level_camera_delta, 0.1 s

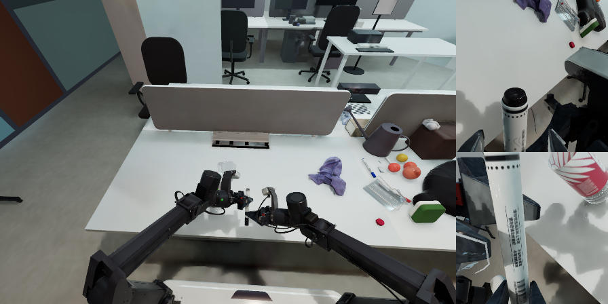R 82 660 320, -87 39 30, 49 73 47, 14. L 69 627 363, 82 50 29, 57 -66 -49, 46. Camera 851, 0 72 70, 100 0 0

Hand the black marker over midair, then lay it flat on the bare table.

R500500500500500500486 L500499503501499500499
